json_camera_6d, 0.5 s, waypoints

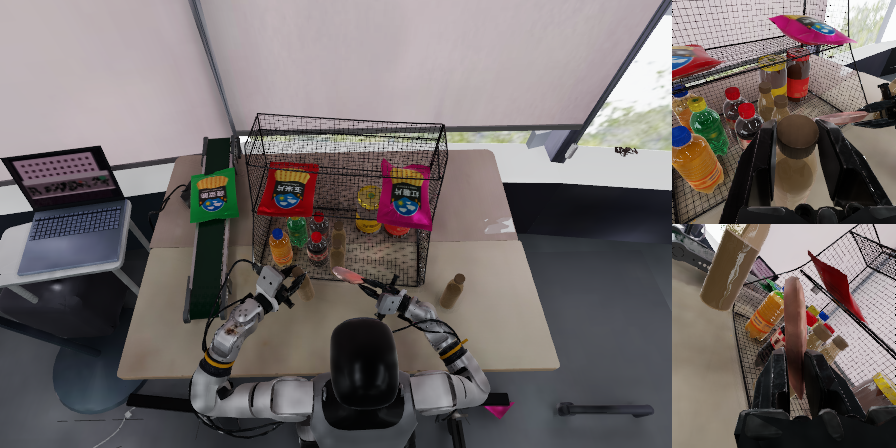R 70 154 1054, -85 -40 35, 37 -92 -15, 10. L -90 115 969, 63 -54 55, 77 53 -36, 26. Camera 1129, -1 -55 -83
{"right": {"position": [0.070, 0.154, 1.054], "rotation": [-0.378, 0.002, -0.926, 0.368, -0.917, -0.152], "gripper": 0.010}, "left": {"position": [-0.090, 0.115, 0.969], "rotation": [0.099, -0.654, -0.750, 0.767, 0.530, -0.361], "gripper": 0.026}}

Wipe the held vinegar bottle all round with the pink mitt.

{"right": {"position": [0.071, 0.104, 1.045], "rotation": [-0.637, 0.249, -0.729, 0.271, -0.813, -0.515], "gripper": 0.000}, "left": {"position": [-0.094, 0.115, 0.972], "rotation": [0.096, -0.663, -0.742, 0.776, 0.517, -0.362], "gripper": 0.000}}
